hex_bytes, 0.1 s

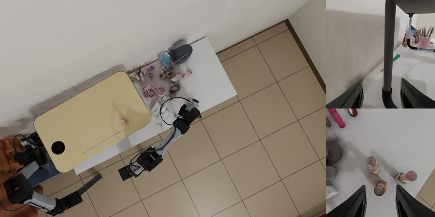R 178 1367 139, 25 76 60, 92 1 -39, 40. L -708 1342 -18, 58 -4 81, 81 -1 -58, 49. Camera 1466, 1 100 9, 100 -1 0

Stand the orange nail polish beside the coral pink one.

7B380186D8008008009B08008008008008008007E7
